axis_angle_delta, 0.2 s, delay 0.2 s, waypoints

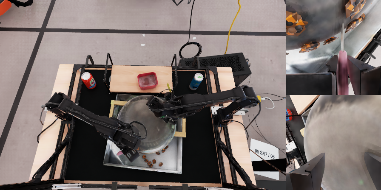R -18 -55 206, 26 51 -82, -35 -74 -57, 50. L -200 71 155, -24 -22 -94, -72 -61 33, 10. Camera -294 -9 1026, 40 2 -91, 3 -100 -1

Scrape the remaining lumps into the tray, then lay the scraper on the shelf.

right position: 0.0 0.0 -0.4; rotation: -0.99 0.12 0.00 1.0; gripper: 5.0
left position: -0.5 -1.8 0.1; rotation: -0.02 -0.90 0.44 0.9; gripper: 0.0
